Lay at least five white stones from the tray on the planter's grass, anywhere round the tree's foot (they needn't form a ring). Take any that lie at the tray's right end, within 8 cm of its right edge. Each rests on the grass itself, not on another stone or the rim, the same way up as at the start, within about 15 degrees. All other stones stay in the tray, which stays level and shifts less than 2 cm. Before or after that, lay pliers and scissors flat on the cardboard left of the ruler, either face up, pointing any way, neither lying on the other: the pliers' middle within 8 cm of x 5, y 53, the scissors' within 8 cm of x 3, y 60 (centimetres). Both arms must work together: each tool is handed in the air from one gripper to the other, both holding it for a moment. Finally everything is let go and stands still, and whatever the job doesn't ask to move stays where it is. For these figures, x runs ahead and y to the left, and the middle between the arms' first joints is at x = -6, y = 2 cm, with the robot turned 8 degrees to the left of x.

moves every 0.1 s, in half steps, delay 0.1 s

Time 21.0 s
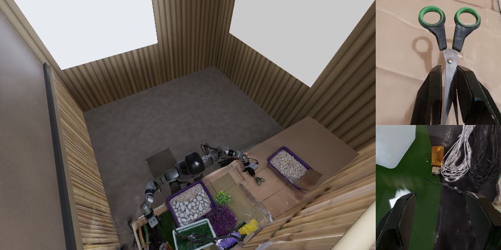C554 R450842278549558434421496438048e433830347 L636851374552556435424496435014e569822415

R445532500509520504500 L533520541506492501490
R444532501509520504500 L529524541506492501490
R444532501509518504500 L526524537506492501490
R443534503509518504500 L527522536506492501490
R450530502506516505500 L515524528506494501490
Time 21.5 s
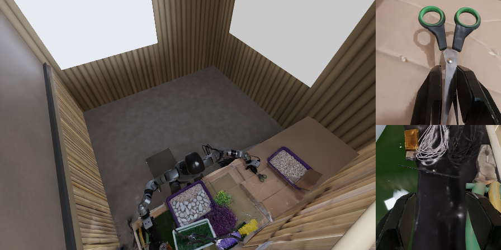C554 R439848277540561431414499450048e433830348 L643854381557556440429498430014e572821412

R456526503506516505500 L508522520506496501490
R460524505506514505500 L503520512
R466520506506512505500 L502520510
R471516504505508504500 L501514507
R475514506505506504500 L499512506
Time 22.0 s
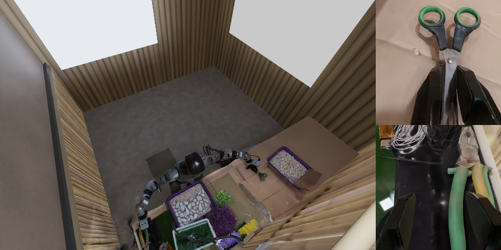C554 R433852276533563430409500458048e433830349 L646858384559557443431499428014e574822409

R476512504505506504500 L498510504
R478512505505506504500 L499510502
R475512506505508504500 L497510501
R479510506502506505500 L496510503
R484506506502504505500 L497506501
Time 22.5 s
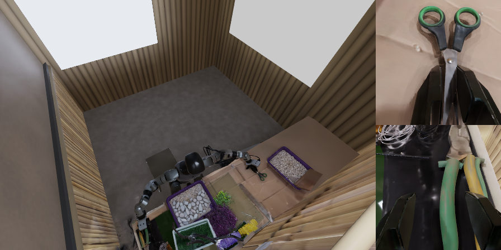C554 R430854276530564429408501462048e433831348 L646859385559557443431499428014e574823408

R488504505 L497508501
R490504506 L496506503
R491504505 L496506503
R491504505 L497504501
R493502505
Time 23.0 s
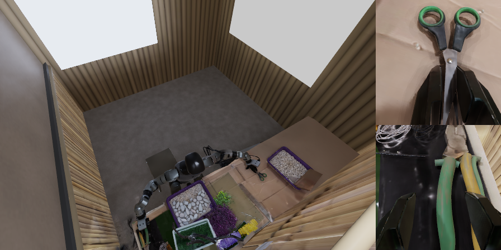C554 R429854276529564429407500463048e433831349 L646860385559558443431499428014e574823408

R496502505
hold
hold
hold
hold
R499508497500500500484 L500498500500498500514
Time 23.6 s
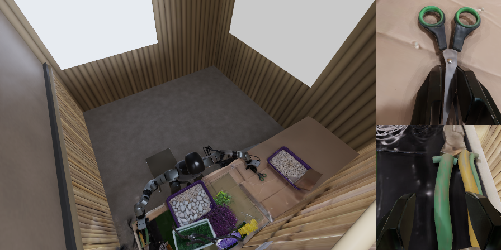C554 R428854277528565429407499463048e433830349 L645860385558558444431500428014e574823408

R501514494500502500484 L500498500500498500514
R502526487500502500490 L500496500500498500511
R503536486501504498500
R503540486 L496482505
R504536487 L491466509
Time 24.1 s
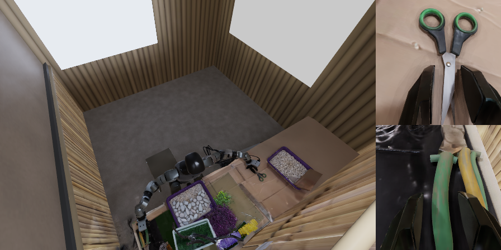C554 R428858275526565429407499464033e434832348 L645860385558559444431501428026e574822409

R504526491 L488452510
R503516495 L489448504
R504510497 L492452503
R504508495 L492458503
R504506495 L494466504
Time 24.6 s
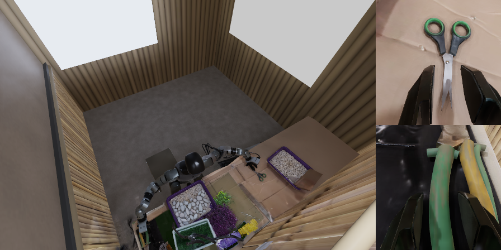C554 R428862273526565429406499465033e436833347 L643851388558560445431501428026e571818414

R505506498 L496478503
R504506500 L498484504
R504506502 L497484505
R504506502 L496484509
R504506502 L495482506
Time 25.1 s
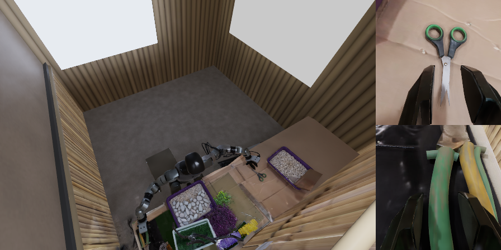C554 R428862273526565428406498465033e436833346 L642847388558559444431501428026e571816416

R504506502 L495482506
R504506502 L497486505
R501504503 L499492506
R501504503 L499496506
R501504503 L499498506
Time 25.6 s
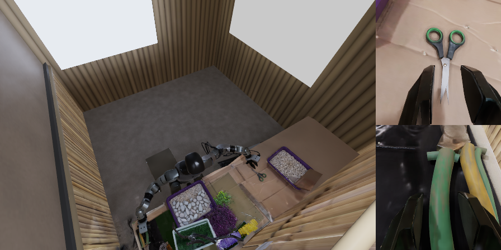C554 R428862273526565428406498465033e436833346 L641844389559559444431501428026e570815417

R501504503 L500498504
R501504503 L500498504
R501504503 L498500504
R501504503
hold
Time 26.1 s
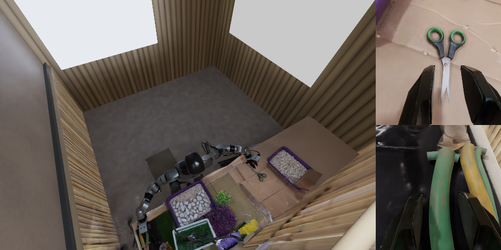C554 R428862273526565428406498465033e436833346 L641844389559559444431500428026e570815417

hold
hold
R502502501500500500475 L502500501500500500526
R502502501500500500475 L502500501500500500526
R499502502502500501486 L502500501500500500515
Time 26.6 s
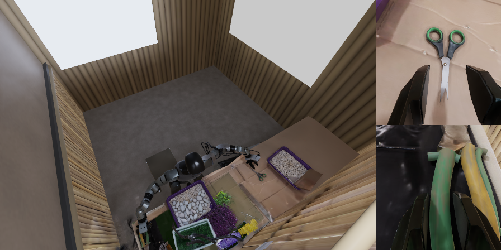C554 R429862273526564428407498464021e436833346 L641844389559559444431500427044e570815417

R499502502502500501490
R499500502500500500489
R499500502500500500489
hold
hold
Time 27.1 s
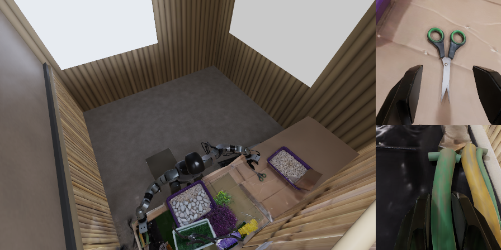C554 R429862273526564428407498464019e436833346 L641844389559559444431500427052e570815417

hold
R500494500 L495498497500502500500
R500488500 L491498496500504500500
R500472500498498499490 L480494490498510499500
R499456497496496498490 L472490489497514501500
R502428496491488496490 L462486482497520501500
R504402491482482496490 L457480474496524500500
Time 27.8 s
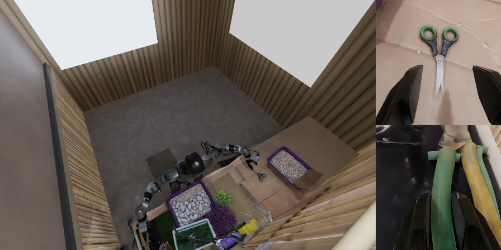C554 R429862275528567432407502464019e435832347 L638844388555559441427500432052e568815419

R504408482479484498490 L469486482496516500500
R514402480472478498490 L470486483496514498500
R520398487473474496490 L468486484498516499500
R520394487472474498490 L467488486498516499500
R529392492470470497490 L466484483498516499500
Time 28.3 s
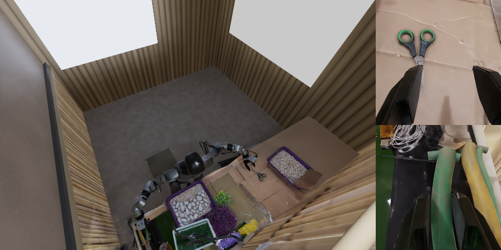C554 R430849276540562433412506453019e432827347 L631841384546558433418500443052e565814421

R538392499469466496490 L462484482496518498500
R534404499470470499490 L468486484498516499500
R545410504469466500490 L466484483497516501500
R555416511469462500490 L460482481497518501500
R547426508470468501490 L467486486496514500500
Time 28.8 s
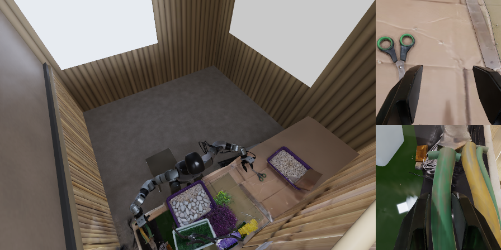C554 R437837279556552436423505436019e430824348 L624839380537558427411499454052e563813423

R555434511470468501490e490484511 L465486485496514498500
R562442519471466504490e490486515 L461484483498518499500
R581446526470458503490 L452480479498522499500
R588450525467456504490 L451480476496524498500
R585464530471460506490 L449480477496522498500
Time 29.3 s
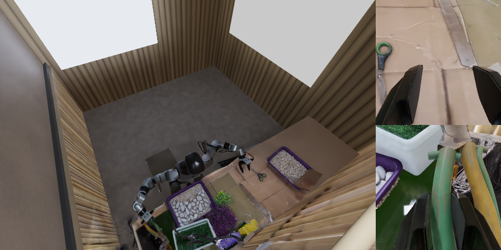C554 R449830284571545446440498420019e429823351 L615836376527557422406499467052e560812425

R584472532472460507490e497498512 L449482477498522499500
R586478533472460507490e497494512 L449482477498522499500
R585482530472462507490 L450482475497522501500
R588484530472462507490 L451482478497520501500
R584490532476464508490 L451484478497520501500
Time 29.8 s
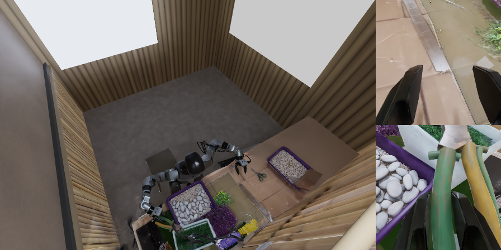C554 R466830292582544462464487408019e429824353 L604833370513555418401499484052e558811427

R583492531477464506490 L451484478498520499500
R581494531477466506490 L449484477498522499500
R580498528478466509490 L449486477498522499500
R580502528477468511490 L451488478497520501500
R580502528479466512490 L451488478497520501500
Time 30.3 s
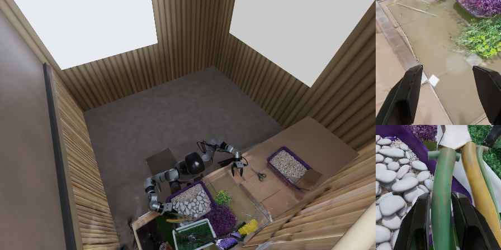C554 R483833300586547480489479403019e430825351 L594830364499554416400500501052e557810427

R579502530480466510490 L451488478497520501500
R579502530481466511490 L451490476500522500500
R579506530484466510490e507474444 L451490474500522500500
R580506528486466511490e515470434 L451490474498522499500
R579506530486466511490 L451492474497520501500
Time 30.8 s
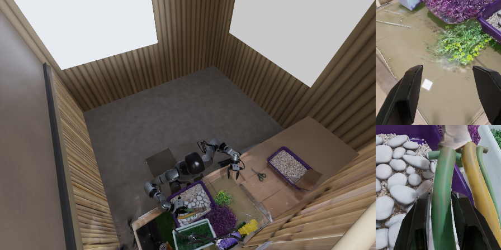C554 R500837306583555498516472405019e432823341 L583827359484554417402500519052e558810427

R582500533491464509490 L454494471497522501500
R577504533493464510490 L454494471498522499500
R575504530497464512490 L455496469496522498500
R572504526497466514490 L455500469496522498500
R574500523497466514490 L456504467496522500500
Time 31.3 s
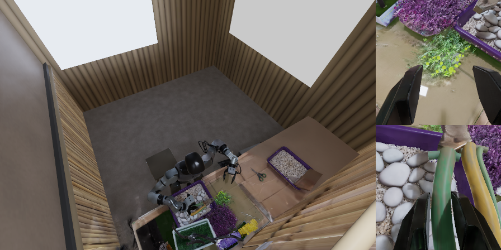C554 R517838314575563519544473415019e442819325 L573826352470553420407503537052e562810424

R574498521499464515490 L459506466497522501500
R572492517500466513490 L463508466498520499500
R566488510501470512490 L468508469496518498500
R551484505501476507490 L476508477496512500500
R545480500501480503490 L482508482497510501500
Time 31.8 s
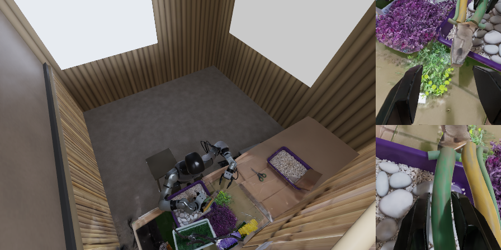C554 R531839321558571541569485429019e461817312 L564827345458552426415506552052e567809420

R541474498498482499490 L489506486498506499500
R539472497497484496490 L493504488498504499500
R534472494496488494490 L495504491498502499500
R529472494495490493490 L495504493
R527470495494490490490 L496502494498502499500
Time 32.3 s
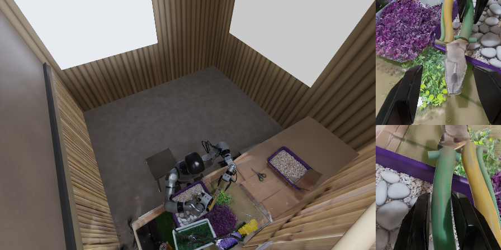C554 R537840323548572551577494436019e472815310 L561828342454552428418506557052e570809418

R527468495495490491490e519468494 L498502495
R527468495495490491490e519466494 L499502493498502499500
R528468498498490490490 L499502493
R524470501499492488490 L500500496
R519470498497496488490
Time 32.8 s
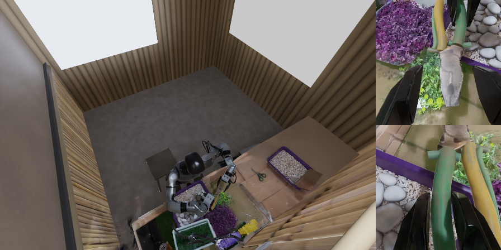C554 R540839323543572554580497440019e476812309 L560829341453552429419507559052e571809417

R515468496495496487490
R515466496495496487490
R515468496493496488490
R515468496493496488490
R512474497496498489490
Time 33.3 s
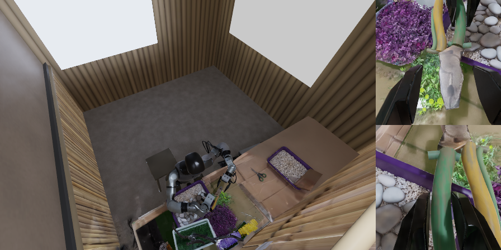C554 R541838323543572554581496441019e477812309 L560829341453552428419507558052e571809417

R507482499499498493490
R504490497
R501496498
hold
hold
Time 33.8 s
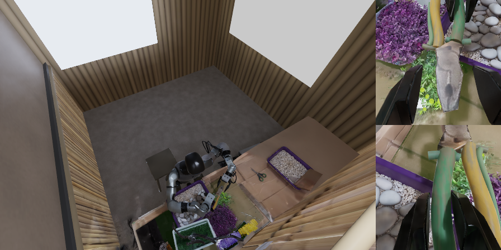C554 R542836323545571554581492442019e477811309 L561829341453552428419507558052e571809417

hold
L497506496
L493510492499498502500
L487518485
L484522483501498503500
L483522485501496503500
L486518487
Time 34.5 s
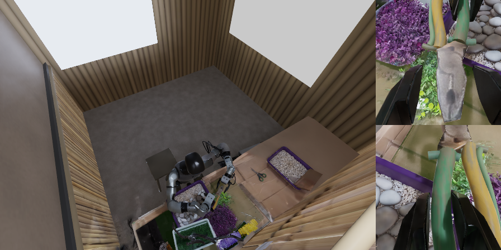C554 R542836323545571554581492442019e477811309 L560832338455551427417506556052e571809416

L486514489
L488512488
L487510489
L490506493
L492506494
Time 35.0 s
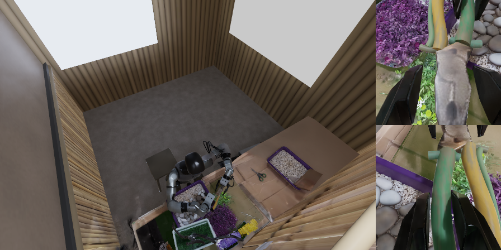C554 R542836323545571554581492442019e477811309 L558835336456551426416506554052e573809414

L491506491
L492504494
L495502497
hold
hold
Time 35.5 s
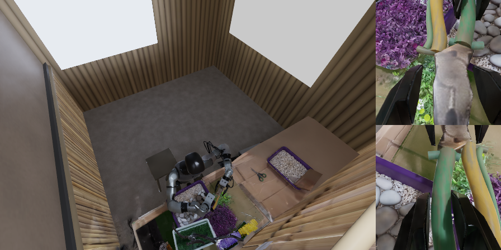C554 R542836323545571554581492442019e477811309 L557836335455551427416505555052e574809413

hold
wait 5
L500500500500500500468
L500500500500500500468
L500500500500500500480
L501500498500500500488
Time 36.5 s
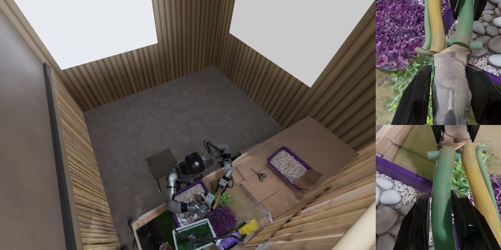C554 R542836323545571554581492442019e477811309 L556836335455551427417505555033e574809413

L501500498500500500488
L501500498500500500488
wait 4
R502500501498500499515
R502500501498500499515
R499500502500500500512
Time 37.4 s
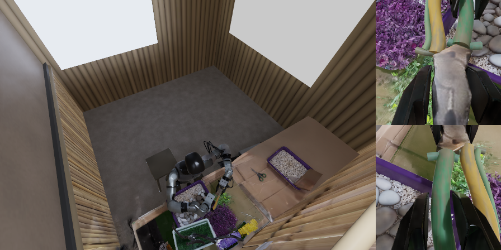C554 R543835323546571554581491442026e477811309 L557837335455552427417505555033e574809413

R496504498 L498494499
R496504498 L498496499
R496504498 L498496499
R498504499
R497500496
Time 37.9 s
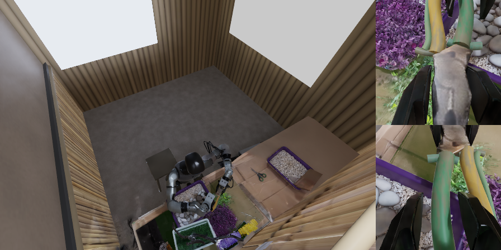C554 R543835323546571554581491442033e477810309 L556837335455552427417505555033e574809413

R495496496
R491486491 L500500500500498500490
R489478486 L502500501
R485470481501504498500 L508500497503488499490
R483466480500506496500e475468497 L517500497504478497490
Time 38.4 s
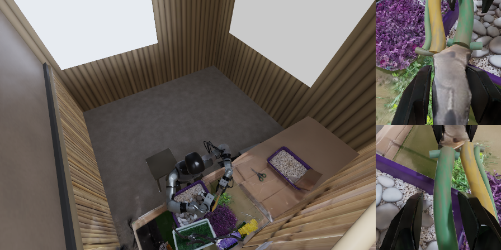C554 R541833321546571554581492442033e475809309 L557836335456551426416506554033e574809413

R479468479501512494500e462470497 L531498491503464499490
R477474482502516492500 L544494488502458501490
R476480486503522488500 L558494486498454504490
R473480482503526486500 L567492486496454507490
R473478482503528486500 L578494491491454509490
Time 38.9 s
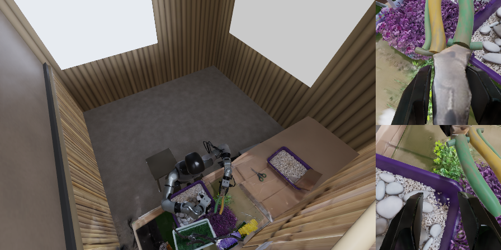C554 R535828316556568547572488432033e466805309 L564835332476552418405504530033e573810414

R474478485503528486500 L583496498491456509490
R471482486504528487500 L585500513490458511490
R469484487504528487500 L584500519489462508490
R464488491504528487500 L582504529489464508490e478510523
R461492494506528487500 L579508534491468505490e477508520
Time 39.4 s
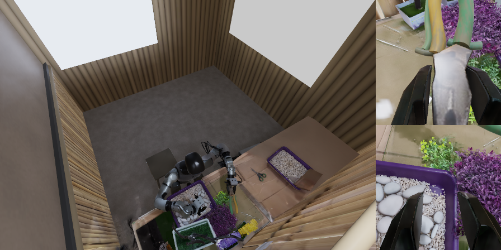C554 R528825312571561535554485417033e454806313 L581835334500545411400497498033e569814418

R456500499507526490500 L574510540493470505490
R456502503506526492500 L572510544493472505490
R455506505504522495500 L568514549496476505490
R456510508504518495500 L566516552498476504490
R458516508505514498500 L562520555499478502490
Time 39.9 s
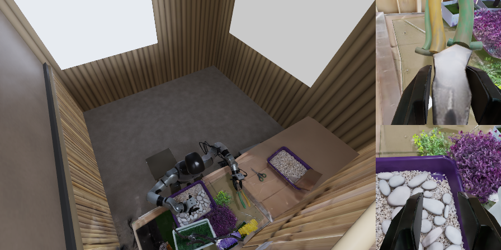C554 R516828312579557523535489407033e440806322 L597837343518540410403491476033e564816422

R459518507504512500500 L561522558501478503490
R462518506502512501500 L557522561501480503490
R461520503501512503500 L554524562504482502490
R461520503500512504500e476486540 L553526564504482502490
R462518499500512504500e480500537 L552528563506482501490
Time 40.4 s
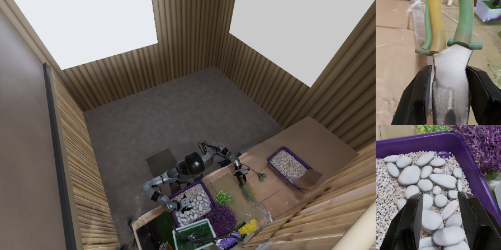C554 R506835314579559517525496403033e432801333 L609842356531541414409488461033e561818424

R460520496497514505500 L548532566508482502490
R455526491496514509500 L546534565511484501490
R453530491495516511500 L544538566515484501490
R456530490495516511500 L537540560518484500490
R468524493496514509500 L525528539514490498490
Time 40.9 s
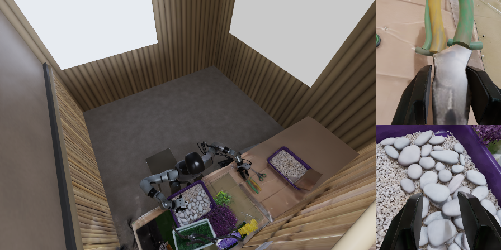C554 R497840315578562510513499401033e427804342 L619850370542547422415489448033e560818424

R470522494497514510500 L519526529516494499490
R470524497499514511500 L515526523519494498490
R469526496500514509500 L514528522519494498490
R475520497498512508500 L511524519516496499490
R477518498499510506500 L508522511513498500490
